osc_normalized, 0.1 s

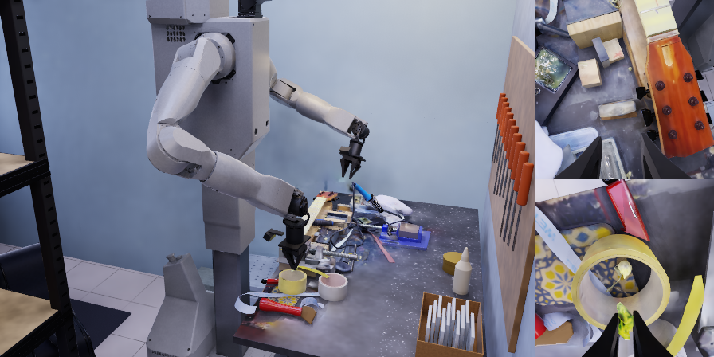R 369 -333 87, 0 0 -100, 17 99 0, 11. L 399 363 161, -14 -51 -85, -97 25 0, 30. Base. Camera 771 -1726 912, -31 89 -34, 94 33 0

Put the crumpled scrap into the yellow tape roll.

[-0.002, 0.011, -0.032, 0.005, -0.002, 0.009, 0.85, 0.000, 0.000, 0.000, 0.000, 0.000, 0.000, 0.33, 0.000, 0.000, 0.000]
